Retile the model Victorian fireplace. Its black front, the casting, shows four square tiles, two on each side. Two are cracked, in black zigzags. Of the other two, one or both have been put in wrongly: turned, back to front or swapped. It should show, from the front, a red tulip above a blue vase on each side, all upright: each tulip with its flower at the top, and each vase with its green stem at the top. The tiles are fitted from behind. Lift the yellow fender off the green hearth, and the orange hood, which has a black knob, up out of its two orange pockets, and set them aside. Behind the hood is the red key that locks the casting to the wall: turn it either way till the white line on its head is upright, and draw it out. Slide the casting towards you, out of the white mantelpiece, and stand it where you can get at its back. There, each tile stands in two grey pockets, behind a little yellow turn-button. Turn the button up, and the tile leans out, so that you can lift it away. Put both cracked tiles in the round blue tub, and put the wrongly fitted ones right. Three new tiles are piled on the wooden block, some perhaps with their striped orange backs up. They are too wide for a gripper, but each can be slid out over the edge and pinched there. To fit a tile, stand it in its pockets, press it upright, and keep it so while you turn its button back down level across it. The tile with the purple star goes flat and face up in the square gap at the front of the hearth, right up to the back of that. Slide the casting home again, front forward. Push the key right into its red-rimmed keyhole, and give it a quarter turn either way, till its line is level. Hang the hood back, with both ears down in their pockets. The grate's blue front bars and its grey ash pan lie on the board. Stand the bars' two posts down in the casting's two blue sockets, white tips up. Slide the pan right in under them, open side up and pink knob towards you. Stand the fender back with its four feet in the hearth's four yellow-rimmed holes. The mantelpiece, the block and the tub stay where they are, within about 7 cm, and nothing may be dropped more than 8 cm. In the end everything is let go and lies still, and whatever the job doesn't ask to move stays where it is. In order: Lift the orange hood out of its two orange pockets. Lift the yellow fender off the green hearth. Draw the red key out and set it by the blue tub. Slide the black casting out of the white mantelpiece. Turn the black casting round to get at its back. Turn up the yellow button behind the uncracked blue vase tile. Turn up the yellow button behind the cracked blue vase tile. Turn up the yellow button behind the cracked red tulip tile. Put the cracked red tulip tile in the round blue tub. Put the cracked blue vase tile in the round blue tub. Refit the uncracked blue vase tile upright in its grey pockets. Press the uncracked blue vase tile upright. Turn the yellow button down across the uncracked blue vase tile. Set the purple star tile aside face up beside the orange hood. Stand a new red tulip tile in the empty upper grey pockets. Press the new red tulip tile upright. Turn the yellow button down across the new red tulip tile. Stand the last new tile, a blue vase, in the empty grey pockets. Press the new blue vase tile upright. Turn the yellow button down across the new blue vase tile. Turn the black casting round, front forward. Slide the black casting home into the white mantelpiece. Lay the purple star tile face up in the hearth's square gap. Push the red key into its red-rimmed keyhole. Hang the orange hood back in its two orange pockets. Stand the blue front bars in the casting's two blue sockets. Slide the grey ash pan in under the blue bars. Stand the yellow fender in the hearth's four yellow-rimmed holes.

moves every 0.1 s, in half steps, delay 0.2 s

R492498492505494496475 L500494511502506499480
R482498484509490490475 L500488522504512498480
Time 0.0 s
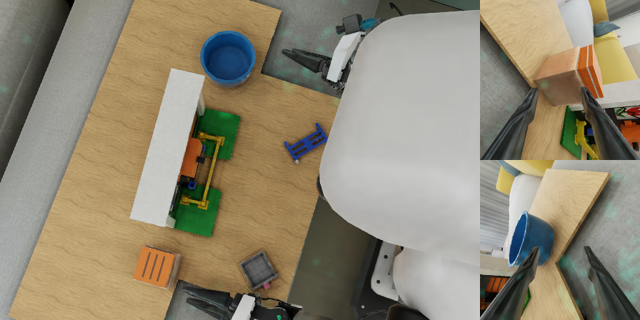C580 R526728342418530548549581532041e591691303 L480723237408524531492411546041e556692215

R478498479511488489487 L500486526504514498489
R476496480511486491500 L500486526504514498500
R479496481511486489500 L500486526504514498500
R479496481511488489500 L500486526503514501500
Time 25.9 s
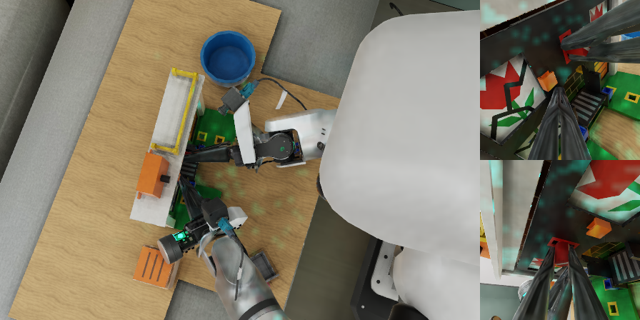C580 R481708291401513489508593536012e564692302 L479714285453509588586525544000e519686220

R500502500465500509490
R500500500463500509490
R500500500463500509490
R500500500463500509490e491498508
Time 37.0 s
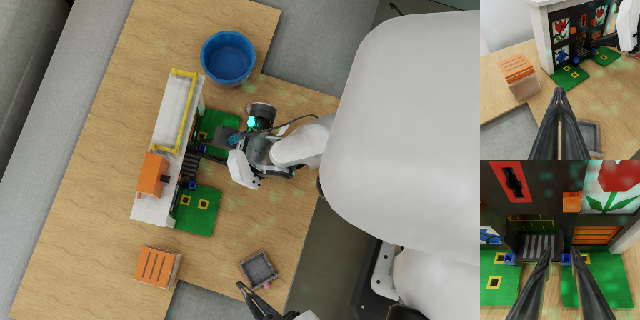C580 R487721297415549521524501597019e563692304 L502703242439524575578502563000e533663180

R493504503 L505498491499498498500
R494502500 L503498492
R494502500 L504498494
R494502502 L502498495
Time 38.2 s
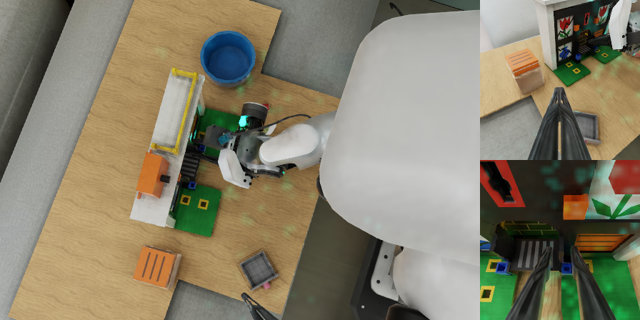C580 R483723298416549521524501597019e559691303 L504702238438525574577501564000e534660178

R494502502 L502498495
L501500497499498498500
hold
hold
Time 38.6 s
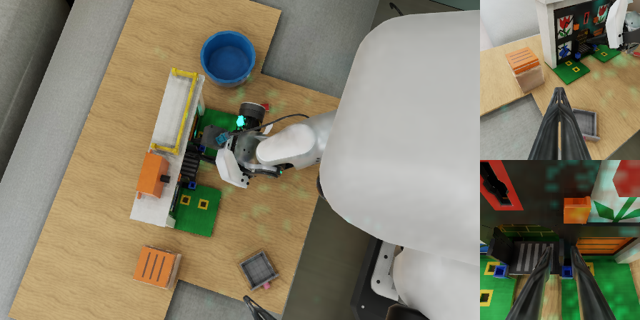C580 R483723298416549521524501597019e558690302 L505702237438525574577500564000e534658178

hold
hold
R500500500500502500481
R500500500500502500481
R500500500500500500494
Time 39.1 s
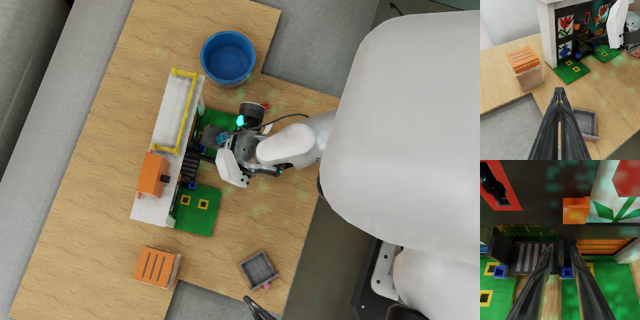C580 R483723298416549521524501597012e558690302 L505702237437526574576500565000e534658178

hold
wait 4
R512500497
R524500494
R529500492
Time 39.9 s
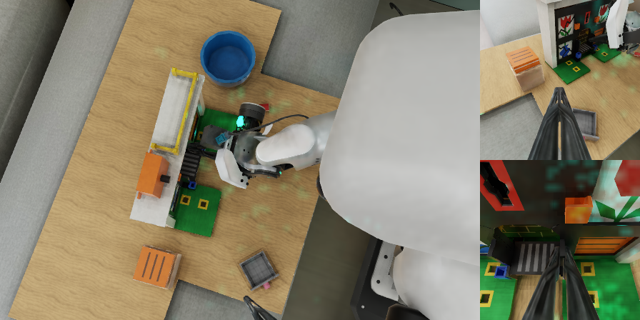C580 R483723298416549521525501597004e558691302 L505702237437526574576500565000e534658178

R526500494
R526498494502498499497
R527496493502496499497
R527492493501492502497
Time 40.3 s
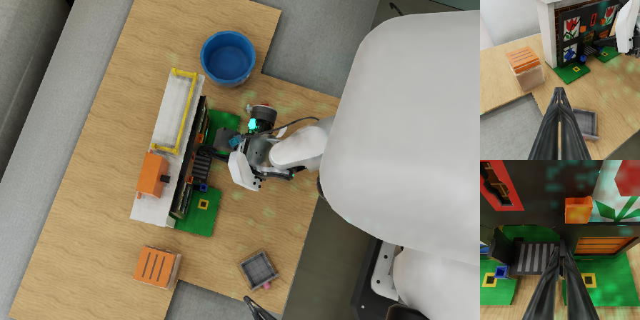C580 R487723297416549521525501597004e563692303 L505702237437526574576500565000e534658178

R527490493500490500497
R526490494500488500497
R526488494500488500497e535504500
R527490493500488500497e536504498
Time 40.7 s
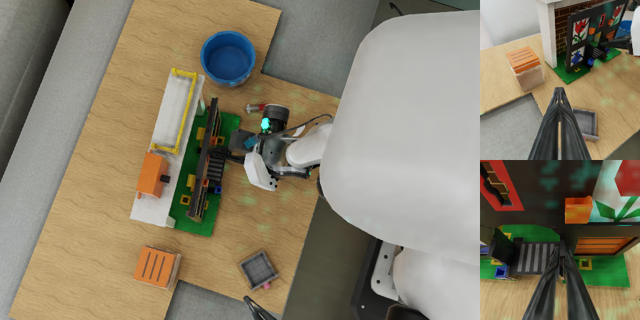C580 R493721295414549516518501598004e569693305 L505702237437526574576500565000e534658178

R526492494498490501497
R522492495500482500497
R523490492500472500497
R514494496500482500497
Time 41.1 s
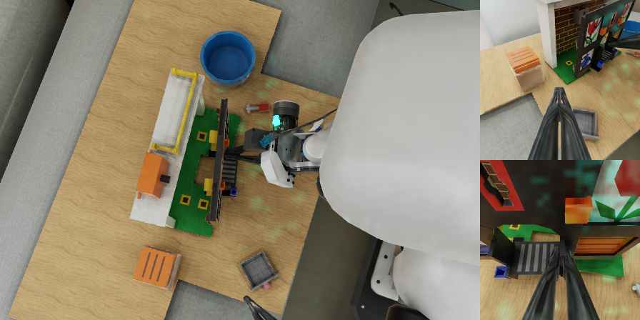C580 R498719294413549507508501600004e575693307 L505702237437526574576500565000e534658178

R509498496502480499497
R511498491500468500497
R508496494500464500497
R507494495501464502497
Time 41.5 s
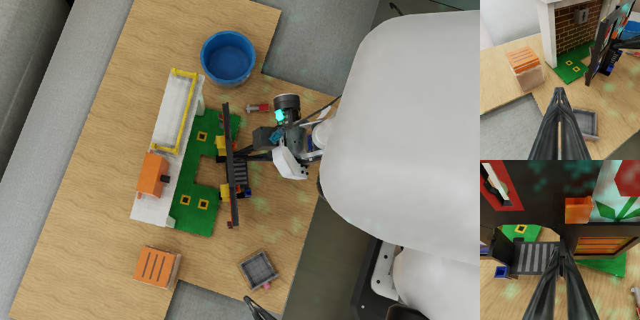C580 R501718293413550494493501600004e578693312 L505702237437526574576500565000e534658178

R505494496501464502497
R505496496501464502497
R503498497501464502497
R503500497500464500497
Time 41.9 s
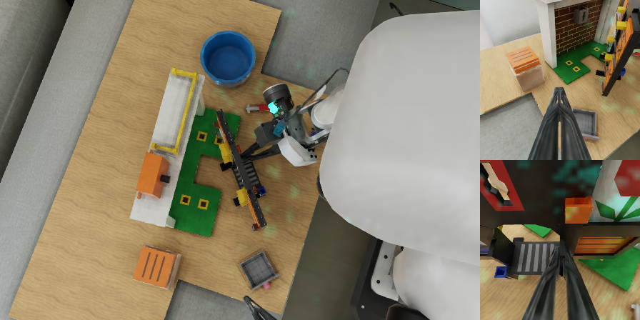C580 R503718291420550467462501593004e577690320 L505702237437526574576500565000e534658178

R501498497501464502497
R502498499501464502497
R502500499500464500497
R501500497500464500497
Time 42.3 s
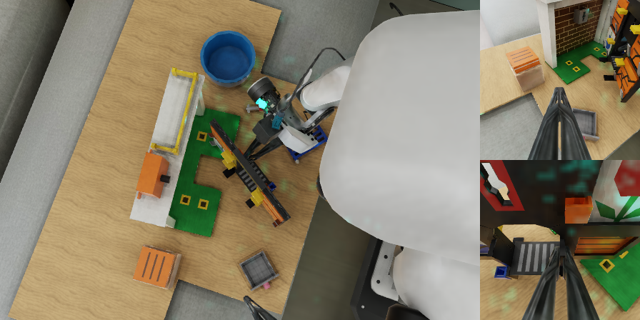C580 R504718290432549446438500579004e573688325 L505702237437526574576500565000e534658178

R503500497501464502497
R503500497501464502497
R501502497500464500497
R499502498500464500497e454476515
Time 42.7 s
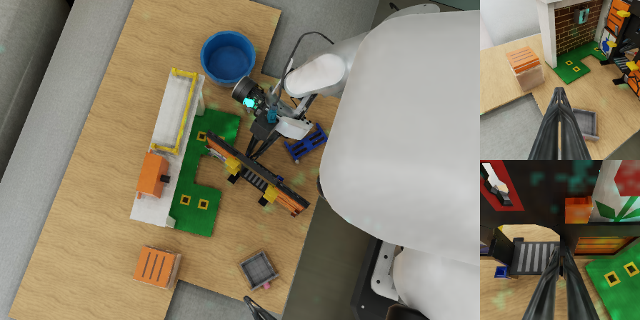C580 R505718289450549429419500558004e567685329 L505702237437526574576500565000e534658178

R501504497501464502497e443464520
R502508499503462501497
R500510500503474501497
R497508499503486501497
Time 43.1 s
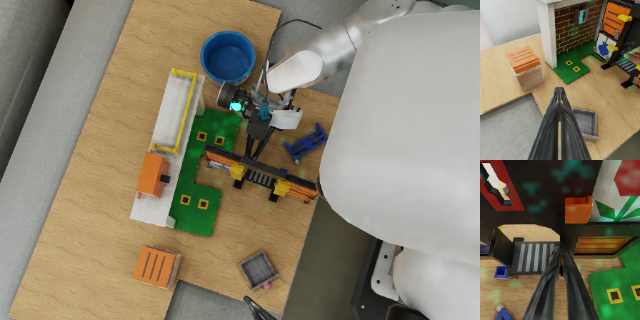C580 R506719288471548418406501534004e558680331 L505702237437526574576500565000e534658178

R499508498500490500497
R497506499500492500497
R499508498503494501497
R498506496501494502497
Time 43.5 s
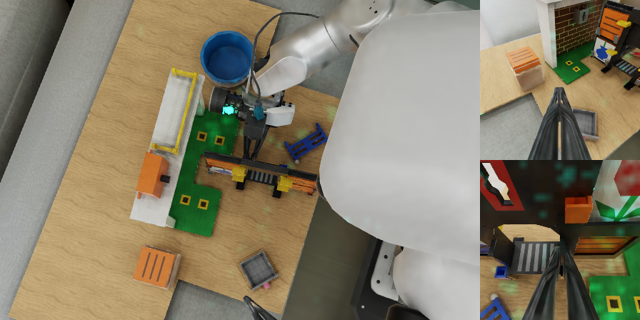C580 R506721288480549415403500523004e551676331 L505702237437526574576500565000e534658178

hold
R497502499500496500497
R499504498e481486495
R499504498500496500497
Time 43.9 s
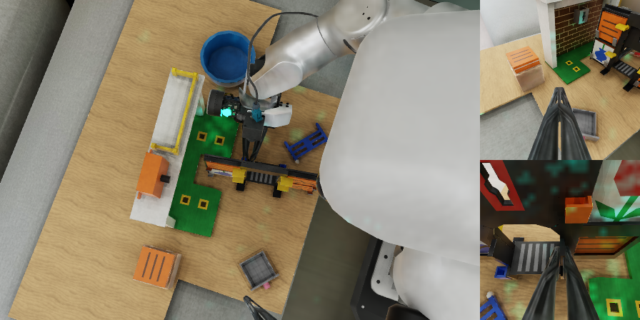C580 R506722288483550415402500519004e549676330 L505702237437526574576500565000e534658178

R498506501
R499506498500496500497
R499506498
R499504498500496500497
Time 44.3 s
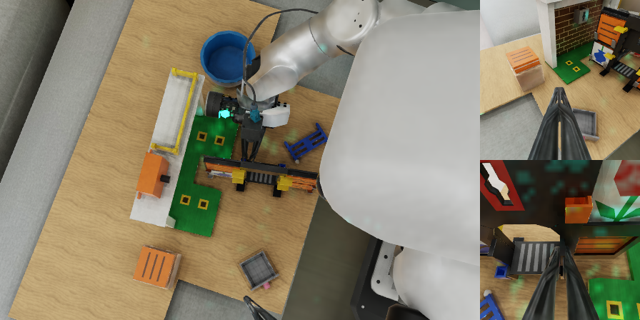C580 R506723288485550414401500517004e546674328 L505702237437526574576500565000e534658178

R499504498e483490490
R499504498501496502497e480488489
R498506501501494502497
hold
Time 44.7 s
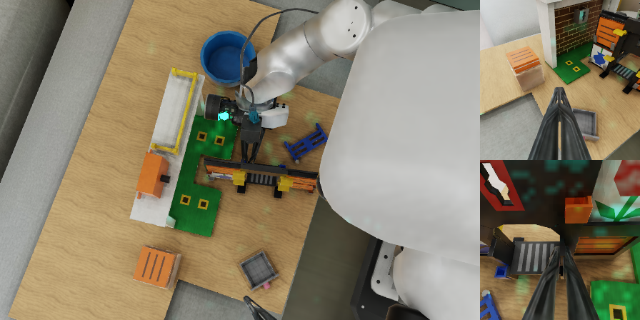C580 R506725287488549414401501514004e544674326 L505702237437526574576500565000e534658178

hold
hold
hold
R502500499500500500523
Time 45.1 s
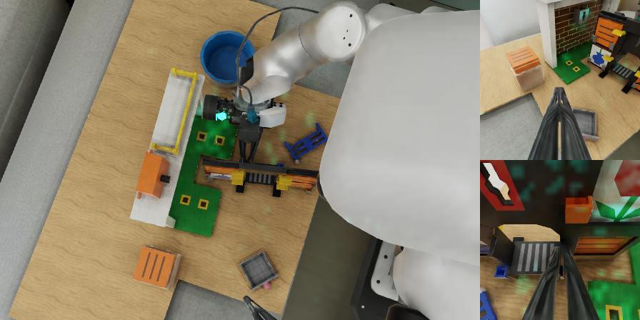C580 R505725287489549414401500513004e543673325 L505702237437526574576500565000e534658178

R502500499500500500523
R502500499500500500516
hold
hold
hold
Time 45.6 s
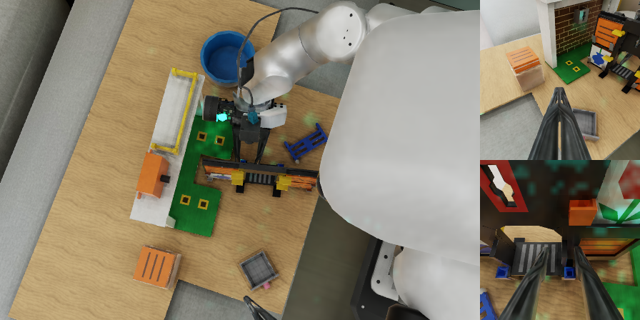C580 R506725287489549414401500512025e543673325 L505702237437526574576500565000e534658178

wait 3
R500494511
R502488521
R502484525
R501486523
R501482519502508499500
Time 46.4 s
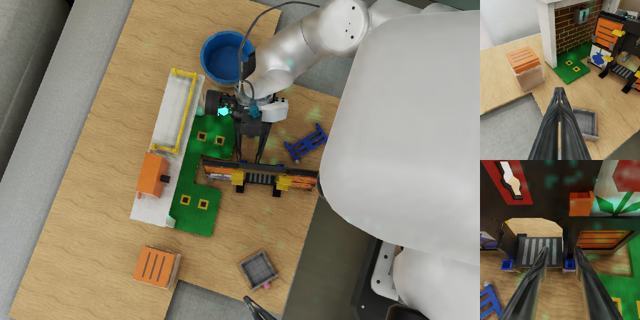C580 R506723290489549414401500513025e544672328 L505702237437526574576500565000e534658178

R504478516504516498500e511464541
R506474508504526500500e515460546
R508474503508532499500
R506472500506534498500
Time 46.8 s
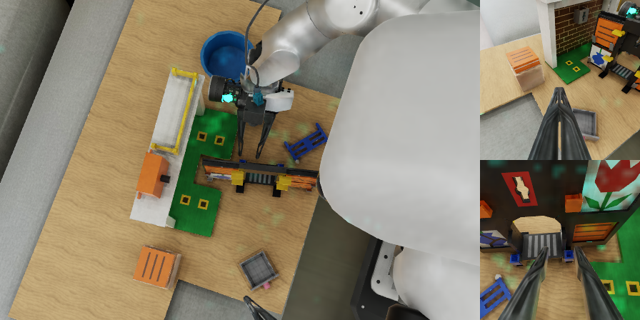C580 R507720293481550416403500523025e546668334 L505702237437526574576500565000e534658178

R506472498504534500500
R506472500504534500500
R506472500506534498500
R506472500506532498500
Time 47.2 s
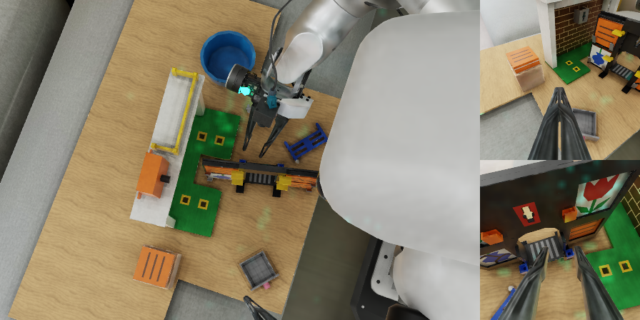C580 R508714293460555426412500547025e552662342 L505702237437526574576500565000e534658178

R506472500504532500500
R506472500504534500500
R506474500504534498500
R507474497506536498500
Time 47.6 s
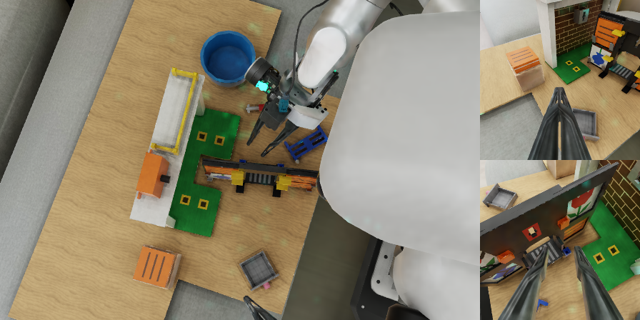C580 R509709293443558441427498568025e557660345 L505702237437526574576500565000e534658178

R507474497506536498500
R508476494503534497500e507518495
R508476494503534497500e521544489
R507478491501536497500
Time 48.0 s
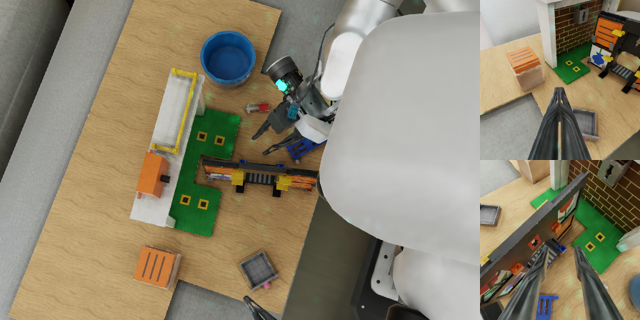C580 R511703294431561462449495586025e559662345 L505702237437526574576500565000e534658178

R507482491499538498500
R507488491498542496500
R505492487498540494500e532582417
R500498480494534496500
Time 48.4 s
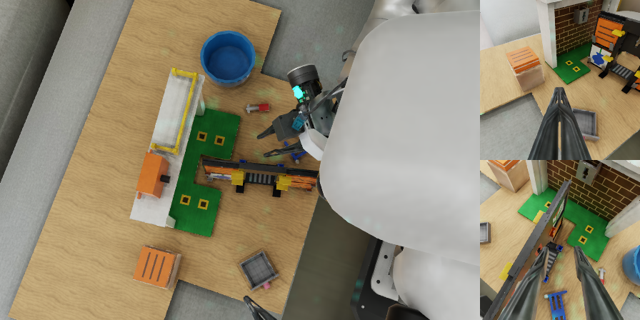C580 R512699292424563484473493596025e566677338 L505702237437526574576500565000e534658178

R497506477492530497500
R496506486495518498500
R496506486495514498500
R494510485497516497500e513522443
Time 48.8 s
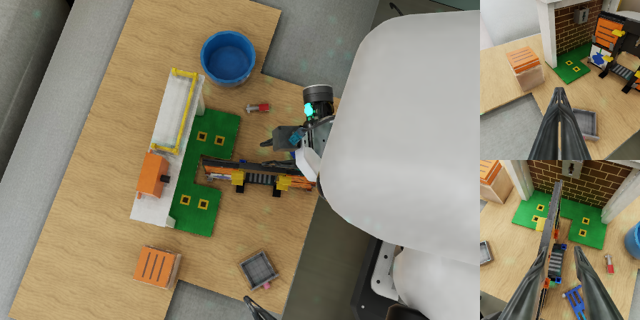C580 R512698289423564499496496600025e569688324 L505702237437526574576500565000e534658178

R496510484497514497500e517520443
R493512490497512497500
R491512493497510499500
R491510495498508501500
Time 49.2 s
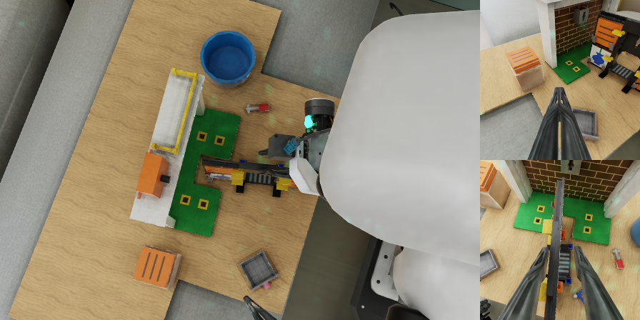C580 R510700286425566506507499600025e572692313 L505702237437526574576500565000e534658178

R493508494497506499500e518506460
R492506497e521506456
R496510500
R494508500
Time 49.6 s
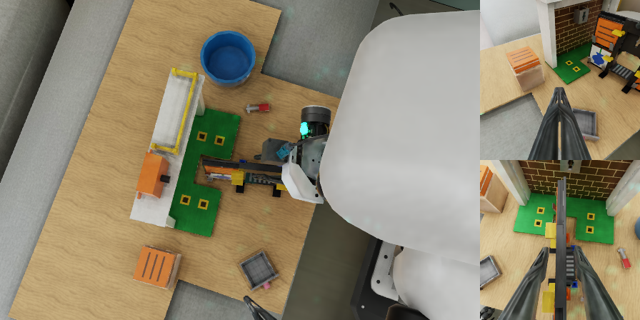C580 R509702285425566509512501599025e573693308 L505702237437526574576500565000e534658178

R494506500
R492504501e513502469
R491504499e515502463
R497508499
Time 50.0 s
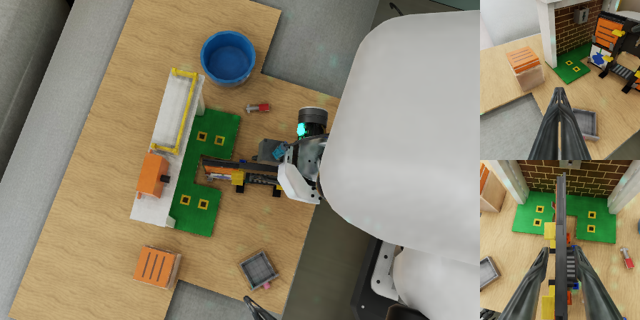C580 R507703286426566509512501599025e574694305 L505702237437526574576500565000e534658178

R496504500
R496504500
R496504500
R494504500
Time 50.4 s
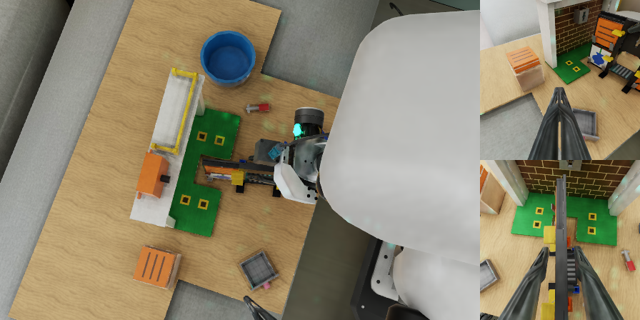C580 R507704286426567509513501599025e575694301 L505702237437526574576500565000e534658178

R494502500
R494502500e500500489
R494502500e500500489
R496504500
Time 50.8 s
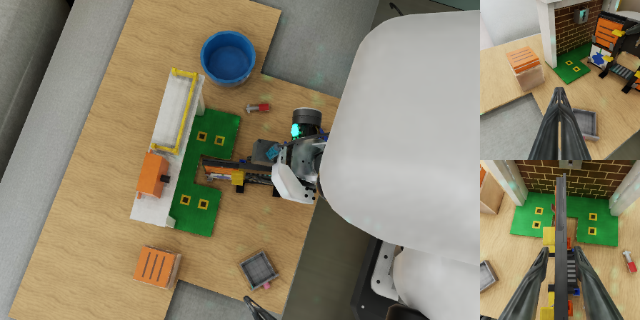C580 R506705286426566509512501599025e575694301 L505702237437526574576500565000e534658178

R496504500
R496504500
R496500500
hold
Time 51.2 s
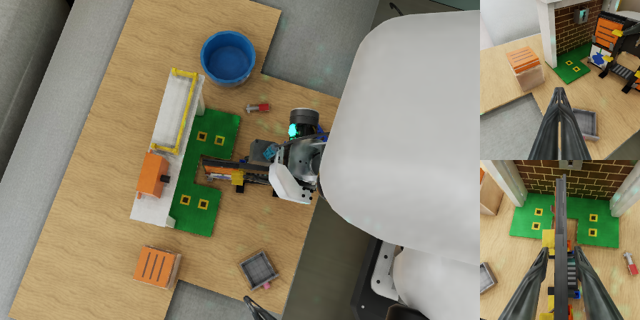C580 R505706286426567509513501599025e575694300 L505702237437526574576500565000e534658178

hold
hold
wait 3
R500500500501500502475
R500500500501500502474
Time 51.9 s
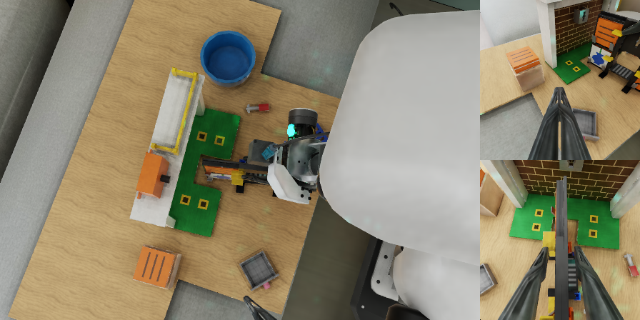C580 R505706286426566509512501599025e575694300 L505702237437526574576500565000e534658178

R502502499502500499488
R502502499502500499491
R500502500500500500491
R500502500499500498491
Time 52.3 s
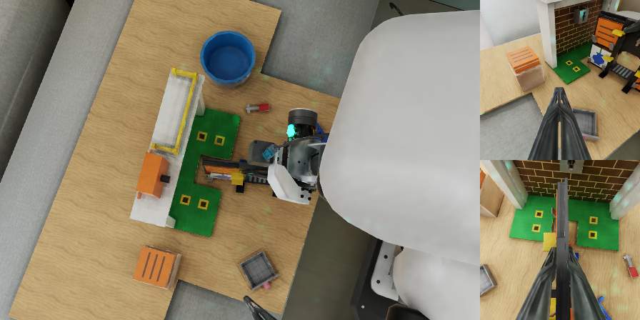C580 R504705286425566509512500599009e575694300 L505702237437526574576500565000e534658178

hold
hold
R502490499500496500491
R503478497500490500491
R501470497501488502491
